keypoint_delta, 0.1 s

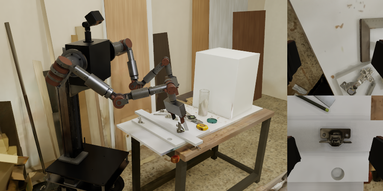R 226 751 1601, 27 94 21, 61 0 -79, 72. L 260 746 2103, 29 95 -10, 29 -19 -94, 72. Camera 887, 0 34 94, 100 0 0

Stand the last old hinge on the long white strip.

R499496500500500504504500496 L500500500500500500500500500
